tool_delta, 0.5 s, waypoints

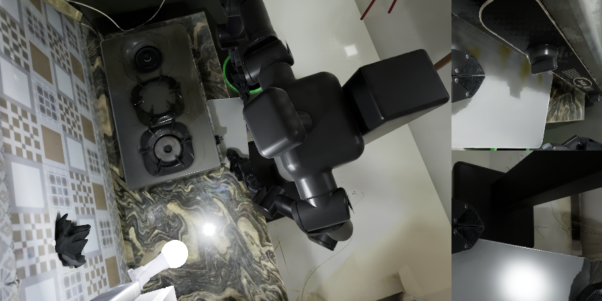R 101 1383 578, 23 76 -60, -95 4 -32, 0. L 18 1372 305, -44 49 75, 87 4 49, 0. Camera 1394, 0 97 22, 100 0 0

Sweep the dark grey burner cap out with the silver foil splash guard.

R498523500496500500500 L487506499499497499500
